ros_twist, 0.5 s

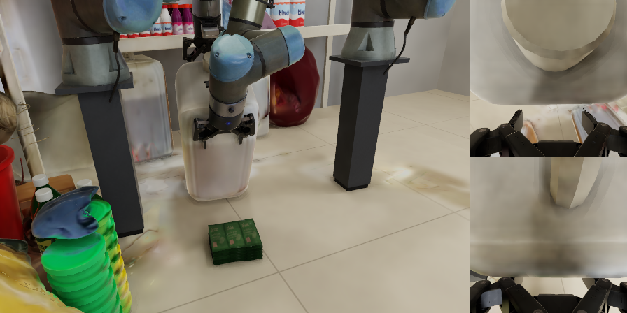R -94 102 266, 61 -7 -79, -10 -99 0, 88. L 141 77 410, 31 -3 -95, 11 99 0, 88. Camera -839 280 576, 88 -25 -42, -29 -96 -3

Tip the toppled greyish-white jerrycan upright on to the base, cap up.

right_twist: {linear: {x: 0.014, y: -0.002, z: 0.009}, angular: {x: 0.00, y: 0.04, z: 0.00}}
right_gripper: {position: 0.088}
left_twist: {linear: {x: 0.017, y: -0.001, z: -0.003}, angular: {x: 0.00, y: 0.03, z: 0.00}}
left_gripper: {position: 0.088}
